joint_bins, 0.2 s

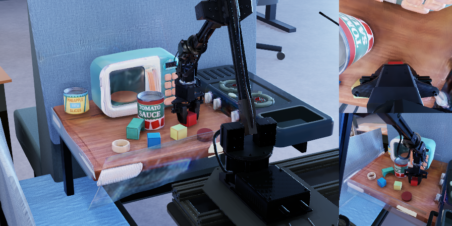R joints -6 27 12 0 49 -22, 353 -36 21, 0 0 -100, 28 -96 0, 30. Camera -889 554 638, 84 -36 -40, -40 -92 0

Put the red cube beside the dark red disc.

128 130 128 128 126 128 86
